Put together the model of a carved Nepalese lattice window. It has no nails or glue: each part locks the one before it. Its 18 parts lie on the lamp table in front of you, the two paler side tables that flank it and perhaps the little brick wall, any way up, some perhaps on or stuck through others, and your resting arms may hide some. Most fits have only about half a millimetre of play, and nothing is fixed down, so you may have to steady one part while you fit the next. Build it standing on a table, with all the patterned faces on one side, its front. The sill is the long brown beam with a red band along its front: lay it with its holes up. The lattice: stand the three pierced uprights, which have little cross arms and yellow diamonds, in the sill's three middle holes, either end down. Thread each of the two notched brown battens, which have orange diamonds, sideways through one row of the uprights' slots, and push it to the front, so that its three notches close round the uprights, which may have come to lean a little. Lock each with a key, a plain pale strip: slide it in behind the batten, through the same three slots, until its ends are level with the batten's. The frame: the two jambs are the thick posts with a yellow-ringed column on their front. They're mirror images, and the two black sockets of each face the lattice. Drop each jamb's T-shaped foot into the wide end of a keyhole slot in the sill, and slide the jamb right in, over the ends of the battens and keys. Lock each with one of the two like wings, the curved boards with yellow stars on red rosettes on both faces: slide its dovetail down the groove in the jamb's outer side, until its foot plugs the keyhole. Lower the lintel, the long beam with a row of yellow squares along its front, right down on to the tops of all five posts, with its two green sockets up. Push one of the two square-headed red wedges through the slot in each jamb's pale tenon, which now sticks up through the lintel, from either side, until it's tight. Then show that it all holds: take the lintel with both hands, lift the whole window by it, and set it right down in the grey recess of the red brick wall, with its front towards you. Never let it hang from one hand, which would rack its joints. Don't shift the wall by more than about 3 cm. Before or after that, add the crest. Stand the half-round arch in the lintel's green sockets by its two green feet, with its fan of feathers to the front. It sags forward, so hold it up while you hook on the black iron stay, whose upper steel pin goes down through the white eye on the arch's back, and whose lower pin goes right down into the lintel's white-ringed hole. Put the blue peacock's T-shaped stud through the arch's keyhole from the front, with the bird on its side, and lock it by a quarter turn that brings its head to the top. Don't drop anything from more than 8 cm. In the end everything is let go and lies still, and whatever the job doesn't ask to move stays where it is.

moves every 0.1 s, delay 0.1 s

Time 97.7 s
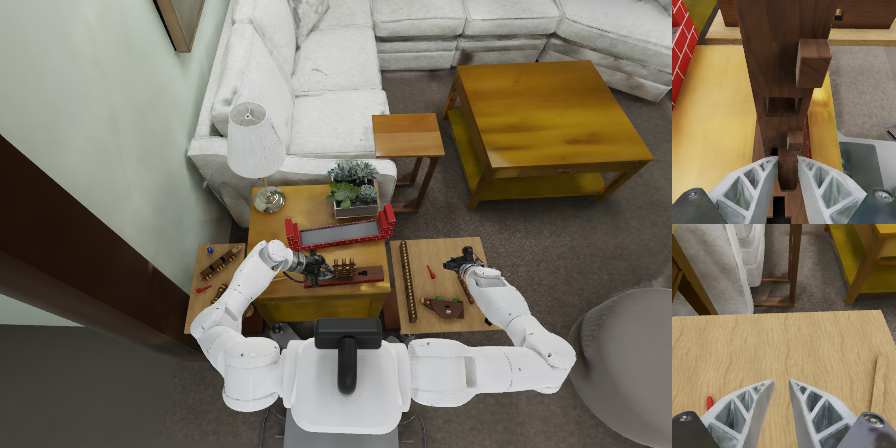C560 R620825393500576565600502498018e624720282 L497830380570571506509499400013e419750306

R522513490496511500500
R518512488496510500500
R519514486494512501500
R519514486494511501500
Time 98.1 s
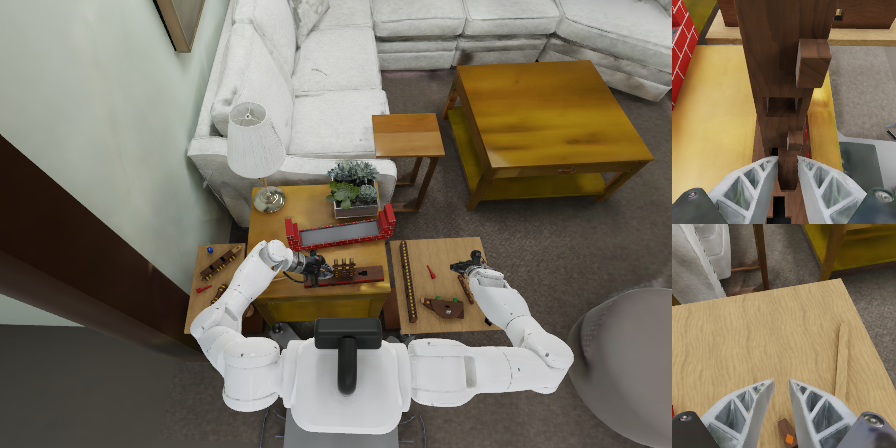C560 R630830388511580559598501481018e623721282 L497830380570571506509499400013e419750306

R509507494498506501500
R506505494498504500500
R507507491497505500500
R507507491497505501500
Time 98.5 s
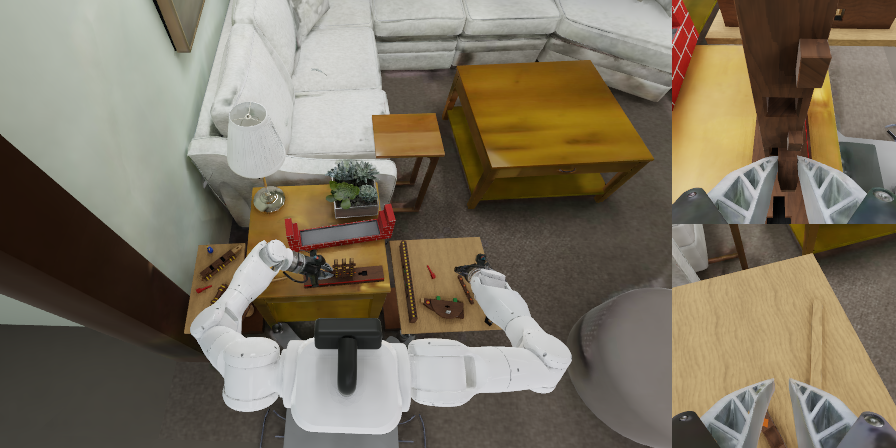C560 R635833384516583553596500471018e623722282 L497830380570571506509499400013e419750306

R505506493498505501500
R505505495498504500500
R503505495498503501500
R502503497
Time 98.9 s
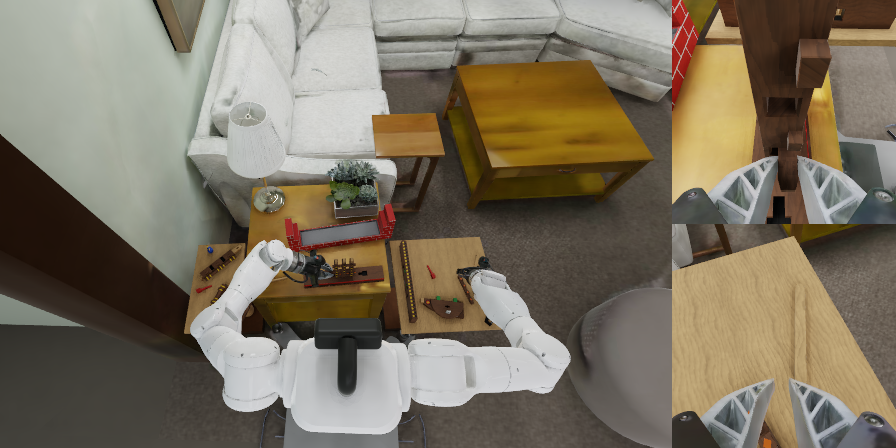C560 R637836380518585549594500466018e623723282 L497830380570571506509499400013e419750306

R503502498499502500500
R503503497499502500500
R502503497499502501500
R501502498
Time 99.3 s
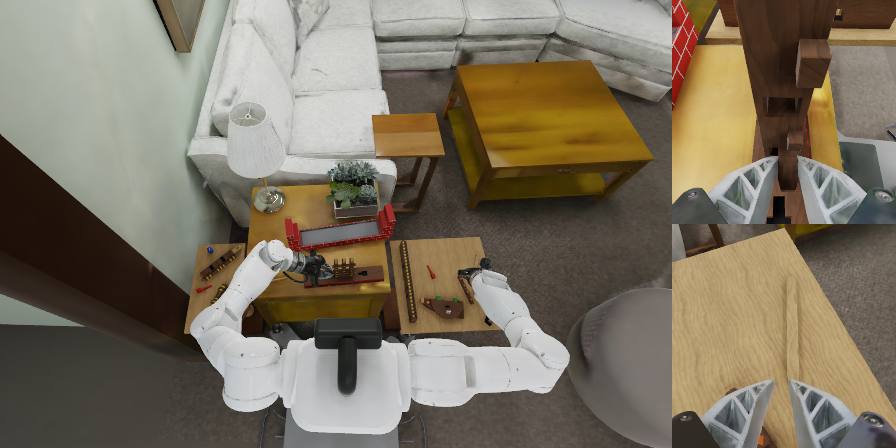C560 R639837379519586547593500463018e623724282 L497830380570571506509499400013e419750306

hold
hold
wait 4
R503502502505500498506
R506504504509500496506
